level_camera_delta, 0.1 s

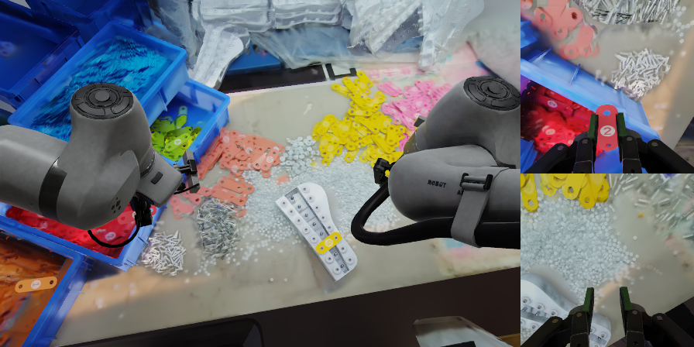R 290 675 282, -2 100 0, 86 2 -50, 34. L -241 656 240, -16 99 -5, 31 0 -95, 24. Camera 790, 0 90 44, 100 0 0

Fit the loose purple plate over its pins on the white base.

R546500525499484497501 L547496510499493501476
